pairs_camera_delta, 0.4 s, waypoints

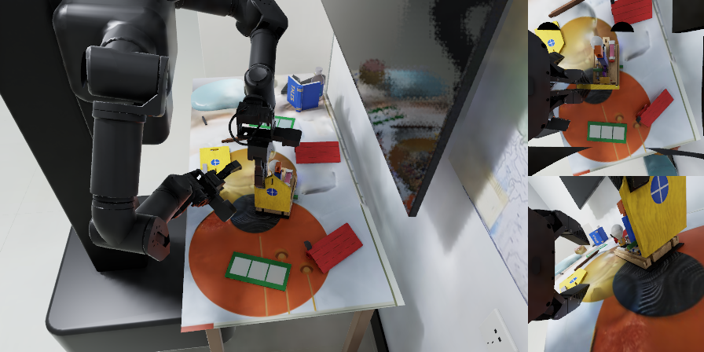R -110 -1 1362, 38 -20 90, -63 66 42, 96. L -8 22 1219, 1 70 71, -22 70 -68, 10. Camera 1032, 0 -70 -71

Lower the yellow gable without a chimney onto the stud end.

R: grip=-1 | L: position x=+0 y=+7 z=+4 rotation rx=+0.0 ry=-1.4 rz=-0.7 grip=-10
